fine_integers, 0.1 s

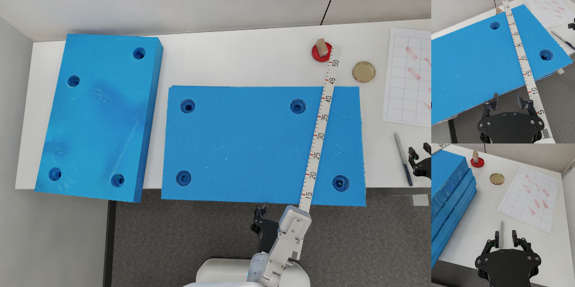R 589 -425 94, 75 13 -65, 27 -96 12, 29. L 437 -55 177, 65 -20 -73, -38 -92 -8, 43. Camera 460 4 894, 19 11 -98, 0 -99 -11
58941,-42480,9378,-28089,-4702,-13208,2879,43697,-5509,17652,27999,-5942,11234,4284

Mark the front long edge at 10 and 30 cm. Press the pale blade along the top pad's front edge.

58732,-42342,7445,-28064,-4043,-12927,2806,42799,-7918,17371,27968,-5237,11222,4196
